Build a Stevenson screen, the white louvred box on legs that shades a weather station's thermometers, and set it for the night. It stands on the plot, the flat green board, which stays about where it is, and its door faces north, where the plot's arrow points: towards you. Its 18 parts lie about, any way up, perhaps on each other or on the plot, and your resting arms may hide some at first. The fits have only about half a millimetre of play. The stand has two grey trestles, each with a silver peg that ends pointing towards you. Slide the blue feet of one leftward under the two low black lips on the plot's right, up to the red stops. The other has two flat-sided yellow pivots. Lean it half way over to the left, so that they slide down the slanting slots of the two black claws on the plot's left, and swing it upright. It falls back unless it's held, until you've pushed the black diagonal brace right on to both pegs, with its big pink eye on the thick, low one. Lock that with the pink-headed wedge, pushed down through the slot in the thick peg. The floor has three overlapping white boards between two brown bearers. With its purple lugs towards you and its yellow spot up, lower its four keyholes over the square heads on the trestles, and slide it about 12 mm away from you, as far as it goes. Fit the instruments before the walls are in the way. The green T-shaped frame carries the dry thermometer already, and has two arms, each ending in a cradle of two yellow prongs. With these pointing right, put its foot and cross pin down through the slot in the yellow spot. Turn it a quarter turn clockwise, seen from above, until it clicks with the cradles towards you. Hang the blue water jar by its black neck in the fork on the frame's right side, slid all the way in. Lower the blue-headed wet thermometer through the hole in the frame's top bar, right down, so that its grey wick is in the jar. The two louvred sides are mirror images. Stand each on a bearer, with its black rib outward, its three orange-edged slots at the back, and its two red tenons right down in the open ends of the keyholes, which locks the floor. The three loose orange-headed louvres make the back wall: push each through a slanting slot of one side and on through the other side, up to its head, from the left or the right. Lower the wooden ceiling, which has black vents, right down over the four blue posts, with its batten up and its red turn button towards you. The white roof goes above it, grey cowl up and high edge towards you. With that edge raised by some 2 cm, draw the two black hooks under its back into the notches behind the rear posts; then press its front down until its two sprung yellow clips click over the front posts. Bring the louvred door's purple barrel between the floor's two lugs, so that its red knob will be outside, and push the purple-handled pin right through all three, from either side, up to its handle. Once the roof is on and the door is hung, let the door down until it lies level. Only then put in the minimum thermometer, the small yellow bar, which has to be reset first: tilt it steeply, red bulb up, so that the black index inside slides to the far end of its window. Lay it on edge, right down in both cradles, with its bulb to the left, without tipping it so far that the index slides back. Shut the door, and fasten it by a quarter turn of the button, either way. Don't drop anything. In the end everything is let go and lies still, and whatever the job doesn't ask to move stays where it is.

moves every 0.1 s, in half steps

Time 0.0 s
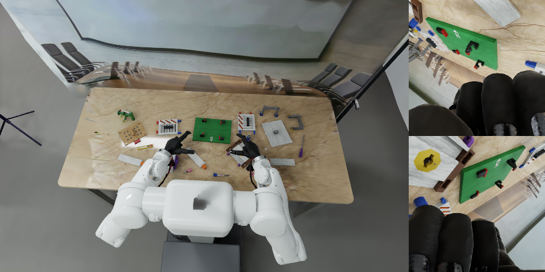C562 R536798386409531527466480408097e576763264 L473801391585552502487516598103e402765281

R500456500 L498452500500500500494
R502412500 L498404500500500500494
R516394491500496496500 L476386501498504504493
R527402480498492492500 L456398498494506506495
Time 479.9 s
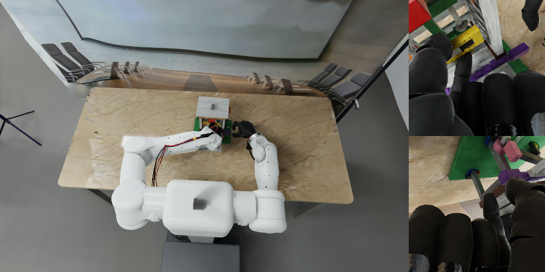C562 R533797412415550513484498401021e562772292 L505784417509507599517598492015e424737355

L501498512
L503498514e507484510
L503498518e509482510
L501496516
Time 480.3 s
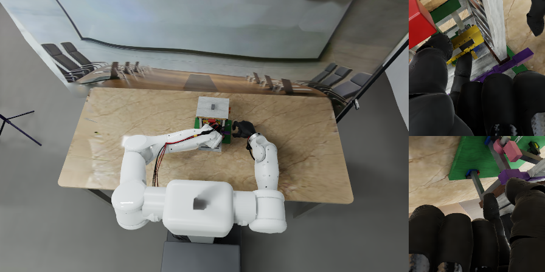C562 R533797412415550513484498401021e562772292 L506784420508507599517598492015e425735356

L500498506
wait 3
L502502500
L500502500502500502490
L500506500
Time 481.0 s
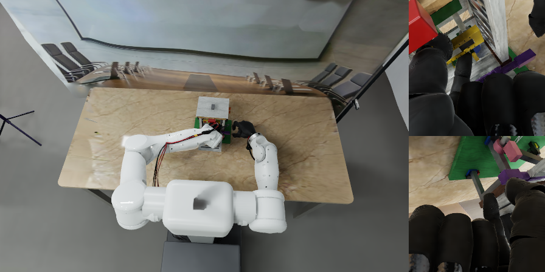C562 R533797412415550513484498401021e562772292 L506784421509506599516598492015e426735356

L500508500
L500508500
L500512498
L500514498
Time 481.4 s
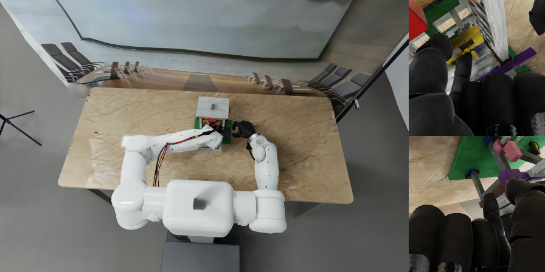C562 R533797412415550513484498401021e562772292 L506786421509506599516598493015e426735356

L498516500e500498502
L498514500e500496502
L498510500
L500504500
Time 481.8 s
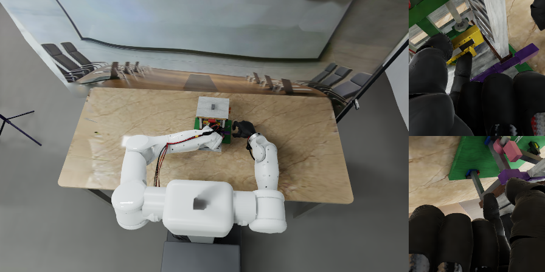C562 R533797412415550513484498401021e562772292 L506788421509506599516598493015e426735356

hold
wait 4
L502502498500500500514
L504502496
L506500496500500500507
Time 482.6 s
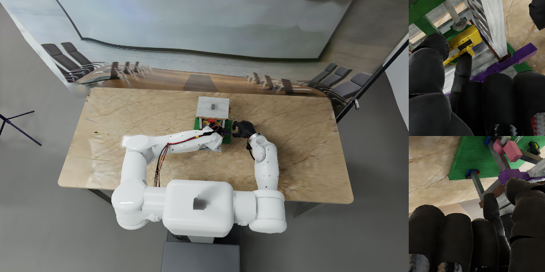C562 R533797412415550513484498401021e562772292 L506788421508506599516598493021e427735356

L506498498
hold
hold
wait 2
R518482493501498488500 L496498470
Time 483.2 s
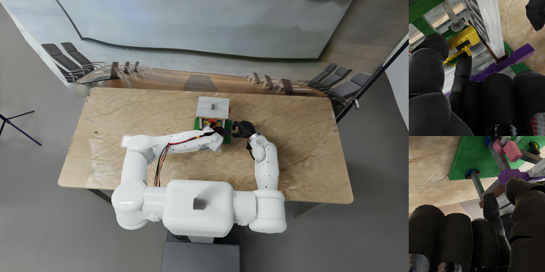C562 R534796412415552513484498401021e563772292 L507788419508506600516598493021e427735356

R533462484503498474500 L493498440
R529464488503498478500 L495500448
R527466486503496478500 L487498449
R537462482502496472500 L477494439
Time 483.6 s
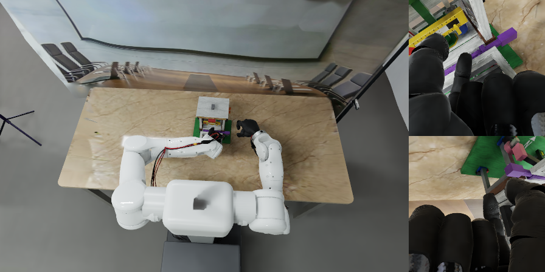C562 R540789409426566511487502401021e568771290 L505787408508506600517598493021e423735355

R529466488503498478500 L483494451
R522474491503498482500 L463494490
R519478489503498480500 L439492513
R521474489505496478500 L423492520
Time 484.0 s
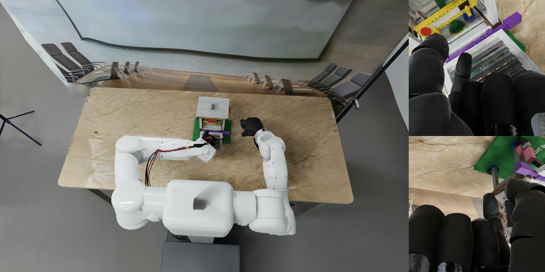C562 R545783407436576512489507401021e573769289 L496786405509506599516598493021e415734353

R514484491503498486500 L447492513
R512488493503498486495 L449492515e453502479
R514490491505496480495 L441488519502502500500e444500473
R512486491505496478500 L425490524504500502500
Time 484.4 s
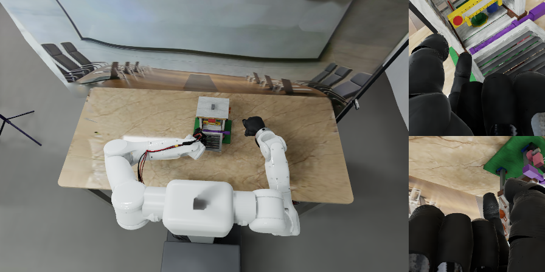C562 R548780406446583514492511401019e577767288 L485785409510505599516599494021e404733349

R504492494503496486500 L447492517
R504494494505496484500 L455480520508500504500
R506494494509494477500 L454466531516504505500
R502494494507494484500 L461472526514502505500
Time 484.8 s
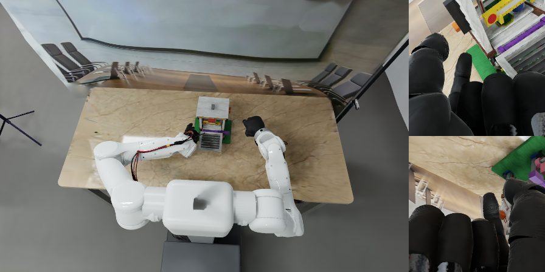C562 R549779405457589516497516401019e579766287 L476781414510498599513599501021e397730346

R500498494507494480500 L471472524514502507500
R500500494510492471500 L480460529521506509500
R496500492512490471500 L480446537529506512500
R496502492512490471500 L484444539531506514500
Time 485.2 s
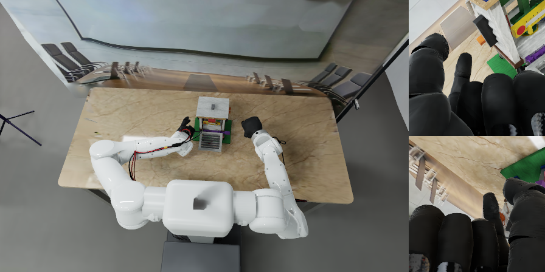C562 R550778404475594522506524403019e582764285 L472772420515482597505598517021e395727346

R494504492514488469500 L490442539533508514500
R491504490514488471500 L488442541533506514500
R489504489515488473500 L488444537533506516500e496496498
R487504487515486473500 L492442534533506516500e496498496
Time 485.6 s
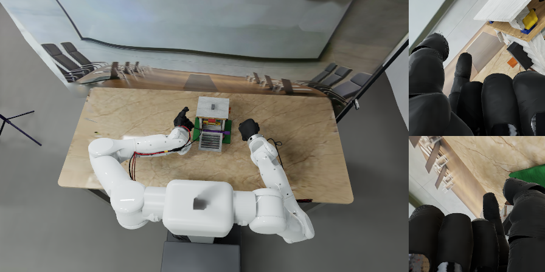C562 R549778403494594532520533408019e586761282 L471759428524460589497591541021e394724347

R485504485515484473500 L492448529531506514500
R485504483515484475500 L495446524531506516500
R483504481515484477495 L497446520531506518500
R479506479517482477495 L501446516529506518500
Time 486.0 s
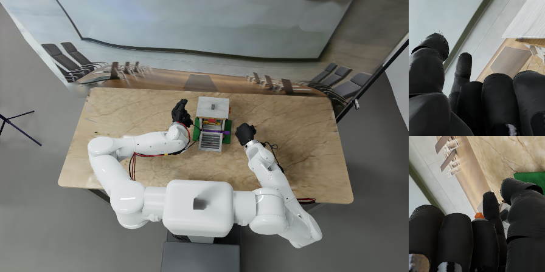C562 R547777400507590544537539415014e591757278 L470748433533445576489578561021e394722347

R477506477517480477500 L505446510529506518500
R477508475517480477500 L506446506531508518500e496500496
R477508475517480479500 L508448504529508518500e494504494
R475510473515480479500 L504452502527506519500
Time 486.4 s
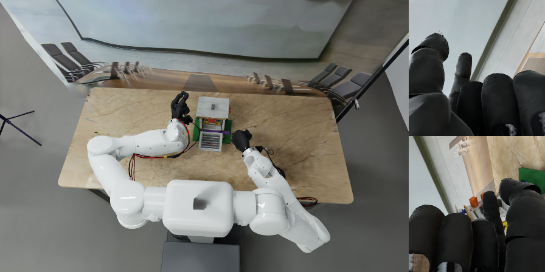C562 R542778396514581557555542428013e595752275 L473737433546435560484560578021e394721347

R475512473515480479500 L506450500529506518500
R471514474515480483500 L506450500531506520500
R466526470515478483500 L506456498529506520500
R460534464515476481500 L508460496529506520500
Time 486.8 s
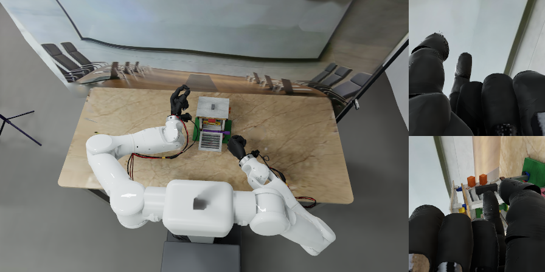C562 R536780391515570570571542443013e598749273 L475727432558430542481539590021e393719348

R456544460513476483500 L510468491525504519500
R454548460511478485500 L510476491523504517500
R460546464507482488500 L510480491519504515500e496506496
R456546466508482492500 L510484491517502513500e496506496
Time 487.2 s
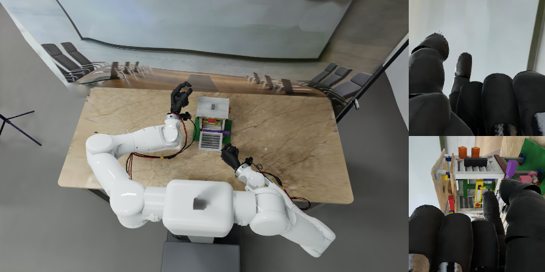C562 R527788384511562578583538459013e597749273 L478721430568432528481521596021e393718348

R454548466508482492500 L507484488517502513500
R454548466508482492500 L507486490519504515500
R454546468510482491500 L511486485521504517500
R454550470508482492500 L513486481523504519500
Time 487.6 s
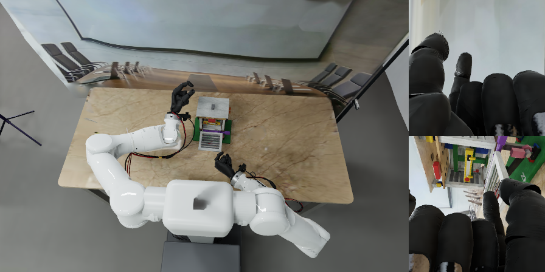C562 R518798377504555583590534473013e594753273 L481718426576437516483504598021e393718348

R465538480504486494500 L509490487517502515500
R470538506504490496489e486520529 L506492492515500513500
R465548524506492498489e476532541 L509490485517502515500
R461554528506492496500 L509490485517502515500e494506494
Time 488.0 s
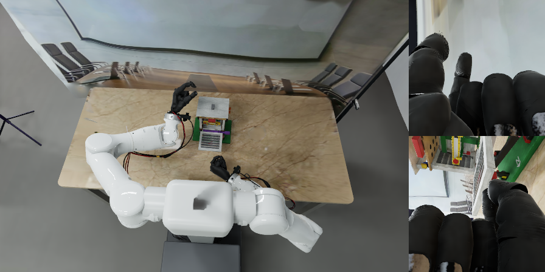C562 R511807378499552585593532481000e590757277 L485716423583444507485490598021e393717348

R477532515502494498500 L513486483523504519500e494506494
R494510506 L515486479527504521500
L515486479527504523500
Re513492519 L515486479527504523500
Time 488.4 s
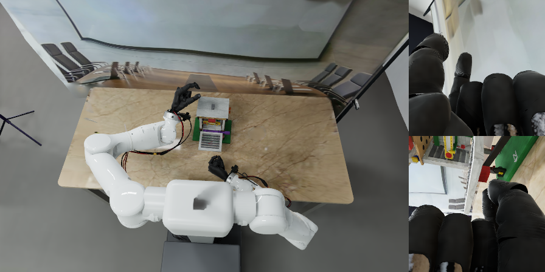C562 R509809379498552585593532482000e588760280 L489714417590458493493469595021e392717348

Re515490523 L513492479527504523500
L513498479527504523500
L513506481527504525500
L511508483527502525500
